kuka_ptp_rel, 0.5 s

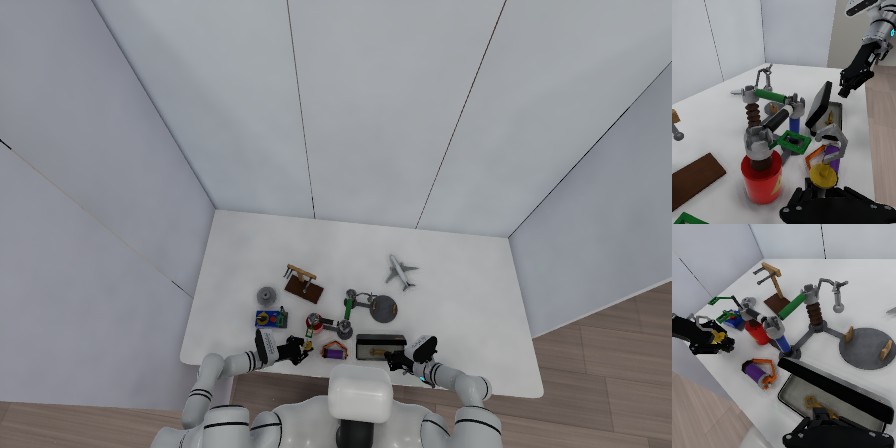R joints -25 107 -104 -111 -119 -64 142, 211 -128 75, 34 58 -74, 56 -76 -33, 0. L joints 9 -100 109 76 77 57 -74, 236 126 64, 29 -78 -56, -94 -34 -1, 14. Camera 27 21 1349, 46 1 -89, 1 -100 -1

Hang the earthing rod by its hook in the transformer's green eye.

L: PTP_REL {A1 -1.21, A2 -1.08, A3 -0.23, A4 -1.52, A5 -0.05, A6 -0.60, A7 0.30}
L: GRIP(0.0)
